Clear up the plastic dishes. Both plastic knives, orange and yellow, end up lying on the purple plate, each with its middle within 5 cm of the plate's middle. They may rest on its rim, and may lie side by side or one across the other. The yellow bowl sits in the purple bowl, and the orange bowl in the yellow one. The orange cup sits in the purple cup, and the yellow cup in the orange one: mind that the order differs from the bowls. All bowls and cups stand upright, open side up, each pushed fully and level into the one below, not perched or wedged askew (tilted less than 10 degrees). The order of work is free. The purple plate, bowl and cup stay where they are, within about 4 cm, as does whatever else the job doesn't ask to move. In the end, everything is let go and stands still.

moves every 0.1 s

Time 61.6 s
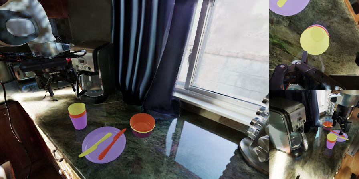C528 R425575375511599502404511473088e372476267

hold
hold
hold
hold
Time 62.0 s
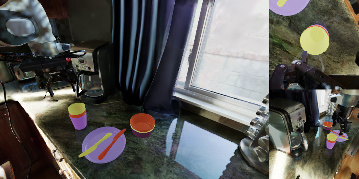C528 R425575375511599502404511473088e372476267

hold
hold
hold
hold
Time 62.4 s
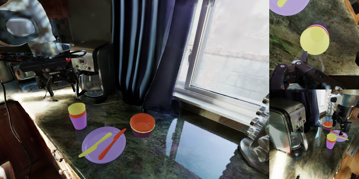C528 R425575375511599502404511473088e372476267

hold
hold
hold
hold
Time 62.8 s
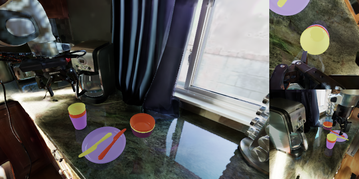C528 R425575375511599502404511473088e372476267

done
